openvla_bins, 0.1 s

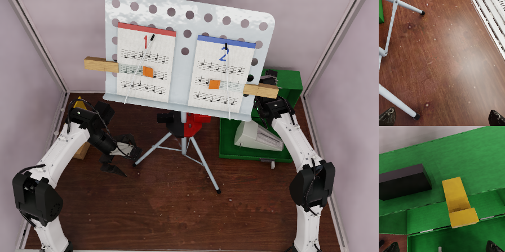R 269 -111 1123, 9 -28 96, 96 29 -1, 86. L -203 124 989, 59 61 53, -35 79 -51, 94. Camera 1113, 1 -53 -85

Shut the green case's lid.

126 123 127 132 129 121 229 128 128 128 128 128 128 255
